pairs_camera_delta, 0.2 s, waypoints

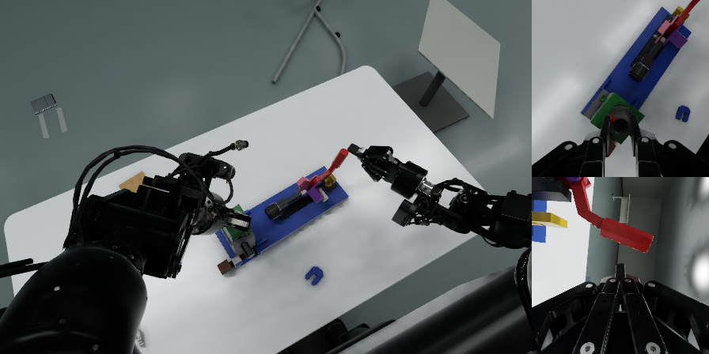R 204 -64 822, -78 -51 35, -11 -45 -89, 0. L -68 81 715, 28 17 95, 92 24 -32, 25. Camera 847, 0 -45 -89

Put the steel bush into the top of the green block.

R: position x=+0 y=+0 z=+0 | L: position x=-1 y=+1 z=+1 rotation rx=+0.8 ry=+1.2 rz=+3.5 grip=-25
